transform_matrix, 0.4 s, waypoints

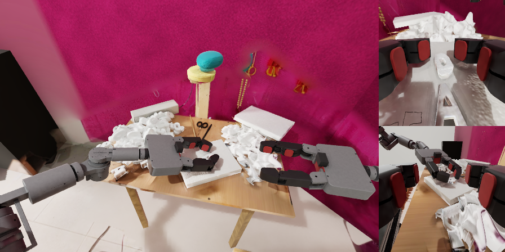R 546 -279 149, 28 95 -12, 96 -29 0, 106. L 656 -111 61, 28 -91 -30, -96 -28 -3, 29. Base. Camera 133 -2 668, 76 -1 -65, -1 -100 0
right matrix: 0.034 0.958 0.284 0.546 0.120 -0.286 0.951 -0.279 0.992 0.002 -0.124 0.149; gripper: 0.106
left matrix: 0.055 -0.960 0.276 0.656 -0.301 -0.280 -0.912 -0.111 0.952 -0.033 -0.305 0.061; gripper: 0.029
base: 0.000 0.000 0.000

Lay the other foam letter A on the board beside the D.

right matrix: 0.034 0.958 0.285 0.546 0.120 -0.287 0.950 -0.279 0.992 0.002 -0.125 0.149
left matrix: 0.061 -0.962 0.266 0.646 -0.336 -0.270 -0.902 -0.079 0.940 -0.034 -0.340 0.105; gripper: 0.098
